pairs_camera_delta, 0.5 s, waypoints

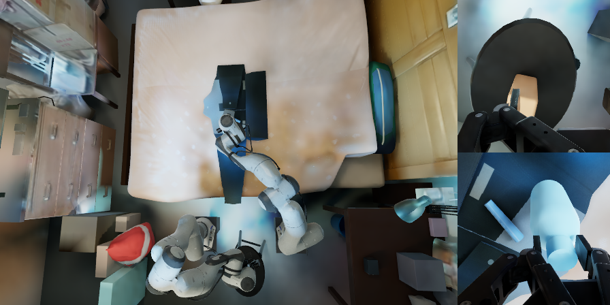R -18 -172 1586, -2 -1 100, -84 54 -1, 41. L 124 712 1503, 9 17 98, 92 -39 -2, 87. Camera 1721, -8 -16 -98

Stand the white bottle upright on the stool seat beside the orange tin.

R: position x=+2 y=+0 z=-38 rotation rx=+0.0 ry=+0.1 rz=+0.0 grip=-19 | L: position x=+4 y=-74 z=-21 rotation rx=-1.5 ry=-1.2 rz=-10.4 grip=-1
